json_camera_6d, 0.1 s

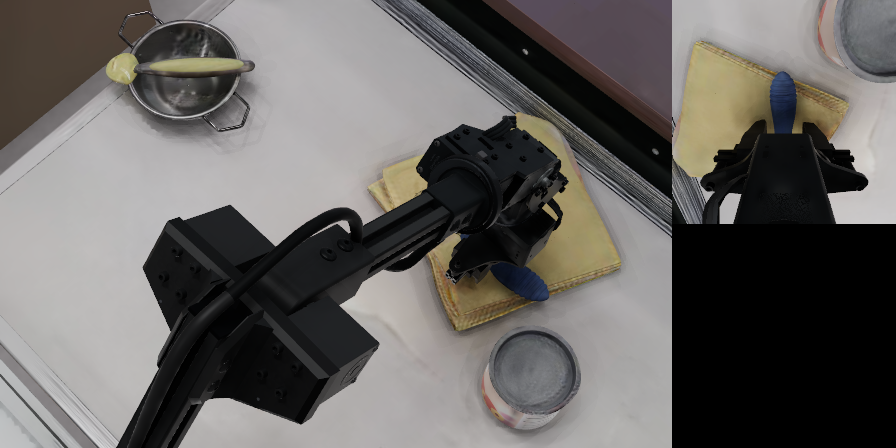R 122 20 825, 2 39 92, -71 65 -26, 35. Camera 790, 0 -40 -92
{"arm": {"position": [0.122, 0.020, 0.825], "rotation": [0.699, 0.655, -0.287, -0.714, 0.650, -0.259], "gripper": 0.035}}

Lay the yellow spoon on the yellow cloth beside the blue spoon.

{"arm": {"position": [0.117, 0.014, 0.812], "rotation": [0.711, 0.646, -0.279, -0.704, 0.654, -0.279], "gripper": 0.036}}
